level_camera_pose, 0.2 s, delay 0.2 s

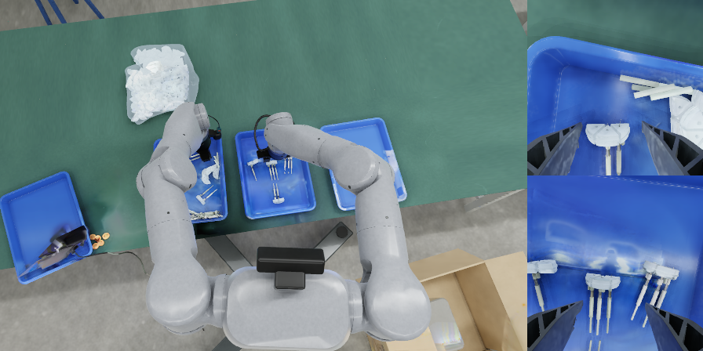R 49 1205 480, -1 100 7, 97 -1 23, 52. L -216 1246 519, 1 100 0, 31 0 -95, 52. Camera 1268, 0 94 33, 100 0 0
R512801370499600507597499523052 L446812380501600500531500405052

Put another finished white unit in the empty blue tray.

R509802371499600507598499519052 L446804380501600501531500405053
